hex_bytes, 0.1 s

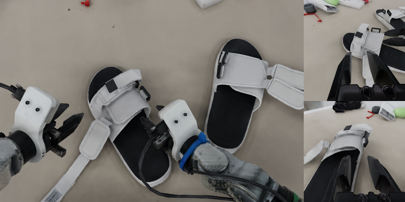R 1 609 273, -60 35 72, 77 2 64, 32. L -138 549 253, 49 49 72, 83 -1 -56, 27. Camera 661, 0 89 45, 100 0 0

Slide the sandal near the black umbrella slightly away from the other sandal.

7FC8028377F78018049A5800800800800800800A92
